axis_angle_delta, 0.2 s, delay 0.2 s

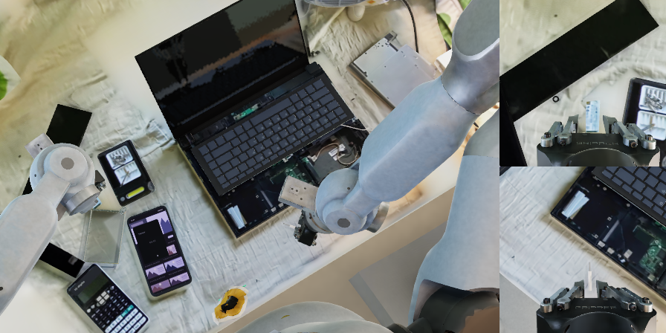R 263 -211 15, 15 10 -98, 58 -82 0, 18. L 545 102 17, 18 1 -98, 10 -99 0, 36. Camera 101 11 1225, 25 -17 -95, -55 -83 0

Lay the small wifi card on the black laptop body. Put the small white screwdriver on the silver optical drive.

right position: 0.2 0.1 -0.6; rotation: -0.12 0.99 -0.08 0.4; gripper: 0.1
left position: 0.0 0.1 -0.7; rotation: 0.58 0.54 -0.61 0.8; gripper: 0.2
